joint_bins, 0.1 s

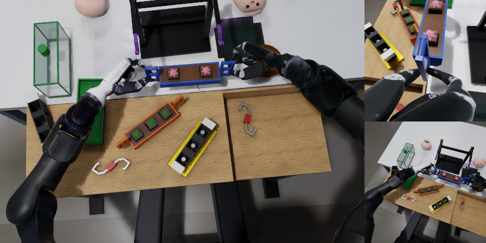R joints -80 -42 100 29 68 1 11, 563 -127 146, -19 74 -65, 98 17 -9, 7, tips -4 100 166, -3 128 181, -15 93 120, -33 96 122, -55 97 120. L joints -49 35 -42 19 -31 13 -10, 561 80 146, -9 -93 -37, 99 -11 2, 8, tips 0 116 156, 0 149 166, 8 104 106, 27 105 107, 46 109 109. Camera 223 20 1014, 23 -2 -97, -7 -100 0

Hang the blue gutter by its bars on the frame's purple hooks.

128 124 122 124 136 126 133 0 128 128 128 128 128 128 128 128 128 128 128 128 128 128 128 128 136 127 116 110 132 138 0 128 128 128 128 128 128 128 128 128 128 128 128 128 128 128
